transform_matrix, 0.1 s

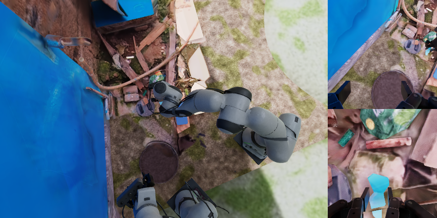R 619 -32 23, 0 1 -100, -41 -91 -1, 36. L 343 363 502, 47 -2 -88, 2 -100 3, 88. Camera 415 130 1429, 10 -9 -99, -67 -74 0
right matrix: 0.913 -0.408 0.001 0.619 -0.408 -0.913 0.008 -0.032 -0.002 -0.008 -1.000 0.023; gripper: 0.036
left matrix: 0.882 0.019 0.470 0.343 0.030 -0.999 -0.018 0.363 0.469 0.030 -0.882 0.502; gripper: 0.088

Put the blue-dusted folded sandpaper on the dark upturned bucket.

right matrix: 0.925 -0.379 -0.009 0.594 -0.379 -0.925 -0.005 -0.018 -0.006 0.007 -1.000 0.089; gripper: 0.000
